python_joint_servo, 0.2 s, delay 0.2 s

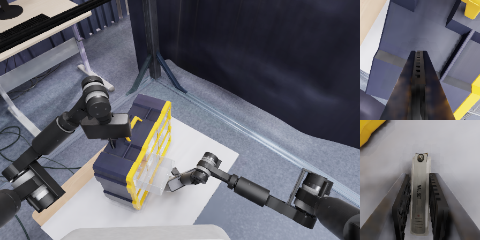R joints -54 82 25 -76 27 59 32, 500 -32 44, 37 32 -87, 48 -87 -12, 15. L joints -136 -93 141 -100 -42 126 -71, 503 178 351, 1 0 -100, 2 -100 0, 0. Camera 8 -25 1102, 62 -4 -78, -4 -100 2
right.servo_j([-0.938, 1.431, 0.443, -1.326, 0.478, 1.035, 0.550])
right.gripper.move(0.015)
left.servo_j([-2.371, -1.617, 2.462, -1.744, -0.727, 2.196, -1.239])
left.gripper.move(0.000)

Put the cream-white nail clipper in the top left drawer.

right.servo_j([-0.929, 1.413, 0.450, -1.331, 0.499, 1.030, 0.536])
right.gripper.move(0.000)
